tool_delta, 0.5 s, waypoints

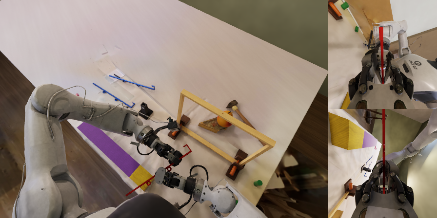R -24 712 127, -93 14 34, -23 -94 -24, 7. L 51 683 171, 77 -2 -63, -23 -94 -25, 22. Camera 868, 0 86 50, 100 0 0

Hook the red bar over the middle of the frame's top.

R457495439544494499493 L518503354539502517501
